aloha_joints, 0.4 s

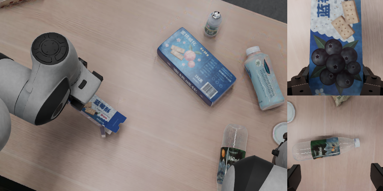R joints 1 -41 0 -154 0 112 45, 321 -246 303, -2 1 -100, -100 -2 2, 85. L joints -9 -7 9 -160 8 153 52, 379 256 107, 1 4 -100, -97 24 0, 50. Camera 151 -25 1252, 24 9 -97, 34 -94 0
[-0.152, -0.129, 0.163, -2.795, 0.142, 2.673, 0.911, 0.59, 0.020, -0.724, -0.006, -2.694, 0.000, 1.950, 0.785, 1.00]

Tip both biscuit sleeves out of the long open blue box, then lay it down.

[-0.108, -0.169, 0.036, -2.804, 0.439, 2.626, 0.567, 0.12, 0.020, -0.724, -0.006, -2.694, 0.000, 1.950, 0.785, 1.00]
